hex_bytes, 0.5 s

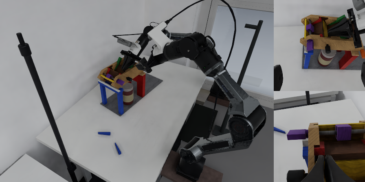R -60 520 828, -55 56 -62, -74 1 67, 0. L 39 370 648, -55 58 60, 63 -19 75, 88. Camera 775, 0 63 78, 100 0 0

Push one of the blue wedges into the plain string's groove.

8048027FC800800800FFF800800800800800800004
